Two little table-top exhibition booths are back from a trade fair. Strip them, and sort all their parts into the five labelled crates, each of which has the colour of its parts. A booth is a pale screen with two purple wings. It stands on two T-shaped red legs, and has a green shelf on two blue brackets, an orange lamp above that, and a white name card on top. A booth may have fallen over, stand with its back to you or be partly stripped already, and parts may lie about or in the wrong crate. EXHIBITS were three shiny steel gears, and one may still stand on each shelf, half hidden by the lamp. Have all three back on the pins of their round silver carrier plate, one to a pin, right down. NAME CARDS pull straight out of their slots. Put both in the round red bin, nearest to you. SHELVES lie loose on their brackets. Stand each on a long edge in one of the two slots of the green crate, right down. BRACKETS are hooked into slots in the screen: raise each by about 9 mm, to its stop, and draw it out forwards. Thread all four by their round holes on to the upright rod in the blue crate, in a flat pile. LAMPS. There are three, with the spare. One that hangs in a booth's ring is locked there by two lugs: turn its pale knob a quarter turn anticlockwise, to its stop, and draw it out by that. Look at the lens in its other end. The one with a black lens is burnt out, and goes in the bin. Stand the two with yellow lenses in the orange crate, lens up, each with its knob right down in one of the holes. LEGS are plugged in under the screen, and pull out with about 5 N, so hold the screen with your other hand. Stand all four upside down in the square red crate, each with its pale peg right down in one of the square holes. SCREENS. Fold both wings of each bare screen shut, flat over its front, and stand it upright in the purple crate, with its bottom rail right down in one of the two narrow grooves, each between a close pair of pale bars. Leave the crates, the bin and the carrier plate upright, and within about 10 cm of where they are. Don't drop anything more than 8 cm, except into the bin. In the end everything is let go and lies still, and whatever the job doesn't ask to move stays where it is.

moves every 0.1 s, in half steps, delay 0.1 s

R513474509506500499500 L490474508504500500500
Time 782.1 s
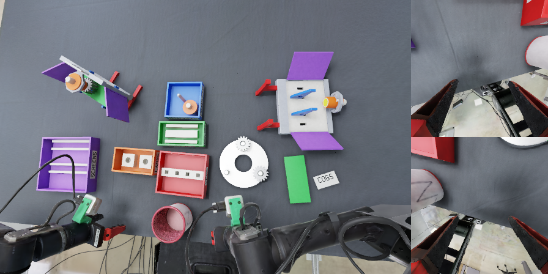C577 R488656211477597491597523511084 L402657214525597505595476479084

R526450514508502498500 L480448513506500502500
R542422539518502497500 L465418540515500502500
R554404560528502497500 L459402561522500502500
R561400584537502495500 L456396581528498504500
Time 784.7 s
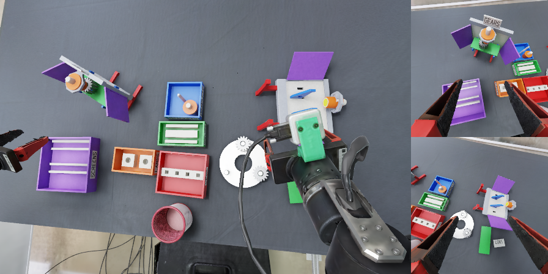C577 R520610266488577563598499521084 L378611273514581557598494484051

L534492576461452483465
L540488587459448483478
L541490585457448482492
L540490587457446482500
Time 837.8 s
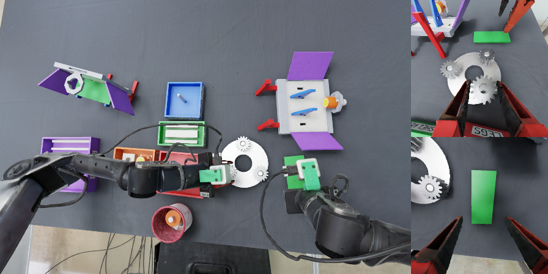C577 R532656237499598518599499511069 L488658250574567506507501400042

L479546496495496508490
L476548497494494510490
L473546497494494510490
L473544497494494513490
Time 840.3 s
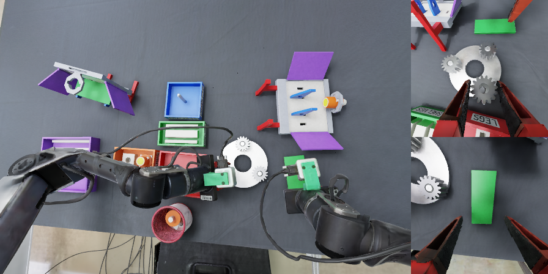C577 R532656237499598518599499511069 L486658249560579510510505401042

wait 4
L497504501
L496508502
L493512503500502500490
L492516505
L493514503
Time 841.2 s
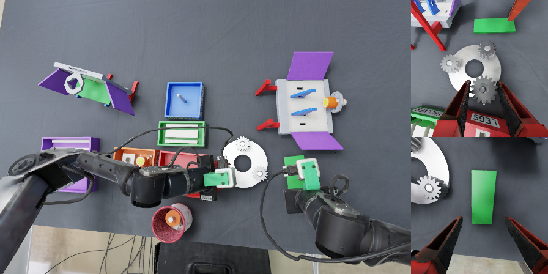C577 R532656237499598518599499511069 L486658249561579509509505401042

L493512503
L496510502
L494510501
L492508497
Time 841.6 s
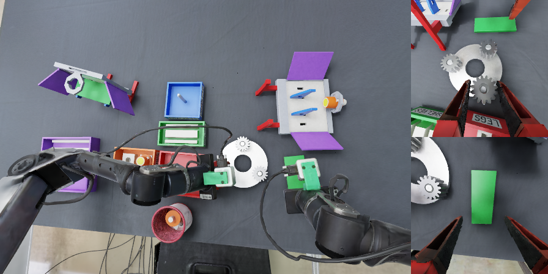C577 R532656237499598518599499511069 L486659249561579509509505401042

L489508498
L487510501
L488514504498500499490
L488516507498498496490
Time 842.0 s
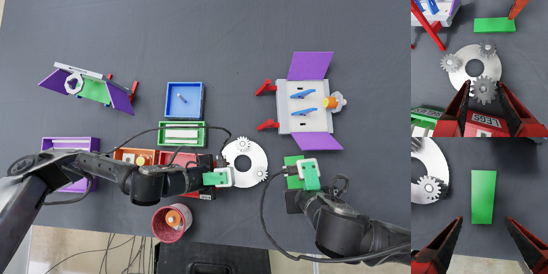C577 R532656237499598518599499511069 L486659249562578509508505400042

L490518508495498492490
L492520502495498490490
L492522502496498488490
L489522502495498490490
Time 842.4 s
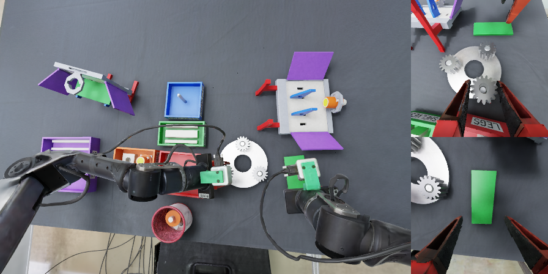C577 R532656237499598518599499511069 L486660249568573507508501400042

L490522505496498495490
L491522504
L492522502
L493524500
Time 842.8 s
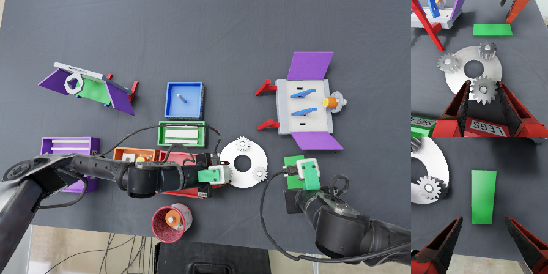C577 R532656237499598518599499511069 L486661249571570506507500400042

L491528499
L491532499
L491532499
L488532500
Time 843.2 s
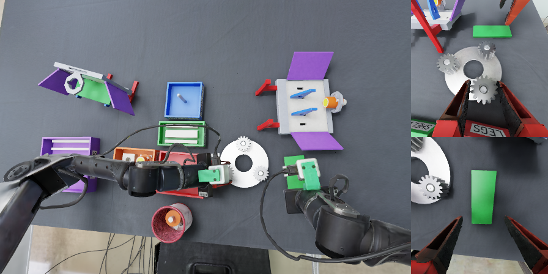C577 R532656237499598518599499511069 L486661249573569505507500400042

L486532500497496505490
L484530499497496505490
L485530498497496505490
L487528499497496505490
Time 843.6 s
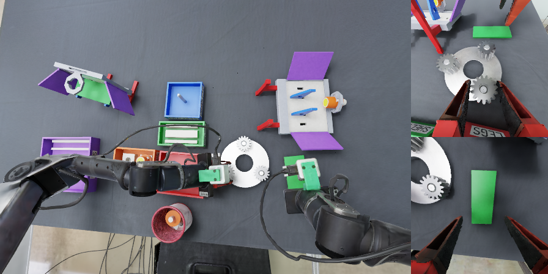C577 R532656237499598518599499511069 L487662249573568505507500400042

L487528499497496505490
L487528499498496506490
L487528499498496506490
L485528498497496505490
L485528498496498507490
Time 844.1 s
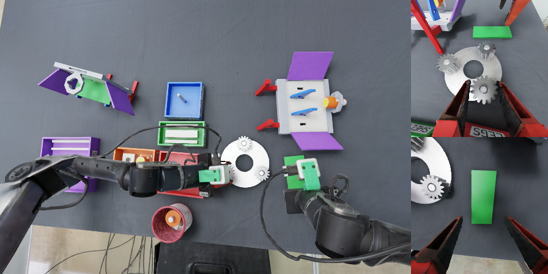C577 R532656237499598518599499511069 L487662250573568506507501400042

L485528498496498507490
L489520498497496505490
L494512498497496505490
L498506496
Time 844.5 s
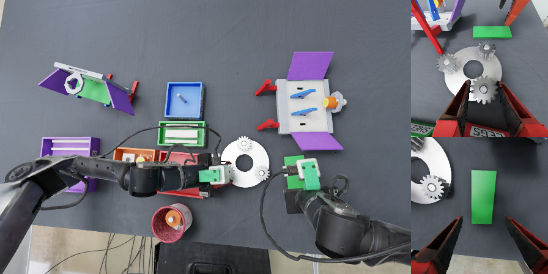C577 R532656237499598518599499511069 L487662250573568506507501400042

L495506497
L496502500
L499498502
L497506501
